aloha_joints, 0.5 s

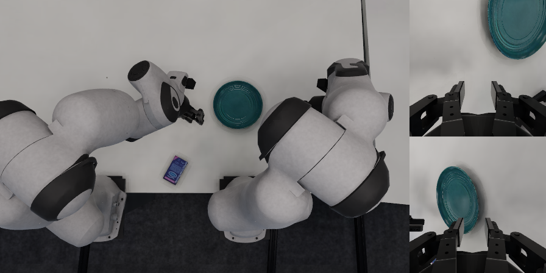R joints 8 9 -51 -151 48 117 -117, 296 -380 99, 13 67 -73, -15 -72 -68, 29. L joints -36 9 -8 -150 -66 150 -12, 261 -79 72, -25 -42 -87, -22 -85 47, 36. Camera 77 -117 1206, 11 0 -99, 0 -100 0
[-0.635, 0.165, -0.148, -2.624, -1.150, 2.623, -0.205, 0.43, 0.132, 0.153, -0.894, -2.640, 0.842, 2.050, -2.035, 0.34]

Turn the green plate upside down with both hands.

[-0.542, 0.318, -0.147, -2.458, -1.422, 2.565, 0.088, 0.37, 0.129, 0.237, -0.802, -2.659, 0.993, 2.091, -2.114, 0.34]
